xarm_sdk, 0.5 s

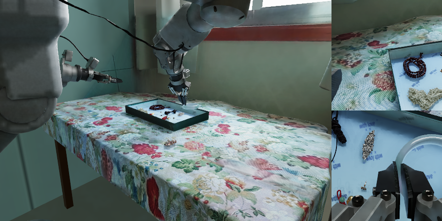R 578 -54 74, 49 13 -86, 26 -97 0, 8. L 425 219 163, 96 -12 -24, -13 -99 -3, 100. Camera -150 -669 327, 68 68 -29, 71 -71 0
right.set_servo_cartesian([577.5, -54.4, 73.8, 180.0, -30.3, 14.9])
right.set_gripper_position(66)
left.set_servo_cartesian([424.6, 219.0, 163.1, -173.7, -75.9, -13.6])
left.set_gripper_position(850)

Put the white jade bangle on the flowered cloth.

right.set_servo_cartesian([551.4, -85.0, 73.7, 180.2, -30.5, 11.1])
right.set_gripper_position(0)
